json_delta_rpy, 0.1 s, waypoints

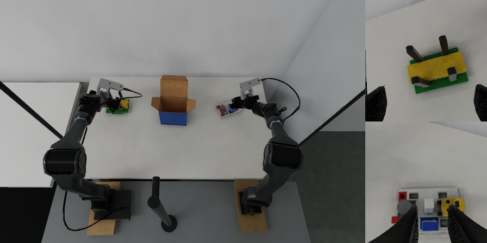R 451 -277 127, 62 26 -74, 38 -92 0, 32. L 408 333 171, 61 7 -79, -16 -96 -21, 89. Camera -160 -27 1014, 48 1 -88, 3 -100 0

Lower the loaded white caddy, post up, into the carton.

{"right": {"position": {"x": 0.8, "y": -0.5, "z": 0.2}, "rotation": {"roll": 0.0, "pitch": 0.0, "yaw": -0.3}}, "left": {"position": {"x": 22.9, "y": 2.6, "z": 7.9}, "rotation": {"roll": -12.9, "pitch": -5.3, "yaw": 10.9}, "grip": 0.96}}
